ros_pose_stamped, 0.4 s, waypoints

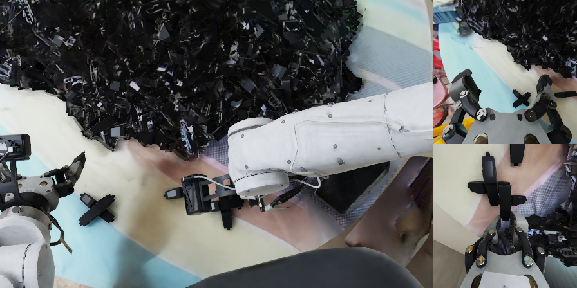R 333 -97 44, 1 0 -100, 100 -9 1, 18. L 456 242 142, 79 -13 -59, -16 -99 0, 120. Camera 188 7 968, 25 -7 -97, -26 -97 0
right_pose: {position: {x: 0.3326, y: -0.0968, z: 0.0436}, orientation: {x: 0.738, y: 0.675, z: 0.001, w: 0.003}}
right_gripper: {position: 0.0180}
left_pose: {position: {x: 0.4557, y: 0.2424, z: 0.1421}, orientation: {x: 0.890, y: -0.072, z: 0.449, w: 0.034}}
left_gripper: {position: 0.1202}

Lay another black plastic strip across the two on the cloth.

right_pose: {position: {x: 0.3321, y: -0.0973, z: 0.0400}, orientation: {x: 0.743, y: 0.670, z: -0.001, w: 0.000}}
right_gripper: {position: 0.0000}
